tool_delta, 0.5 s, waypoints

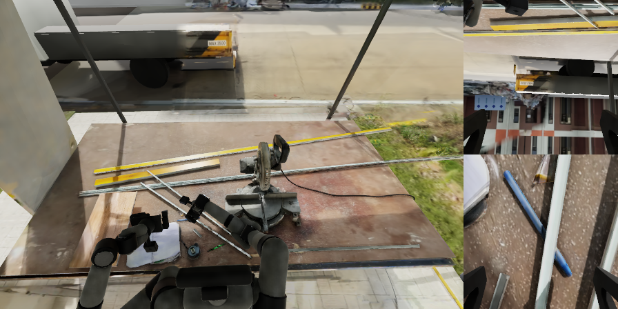R -237 1112 547, -39 92 6, 41 11 90, 81. L -321 769 385, -5 60 80, -100 3 -9, 89. Camera 1187, -1 73 68, 100 1 0

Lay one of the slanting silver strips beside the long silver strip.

R528505521481514510501
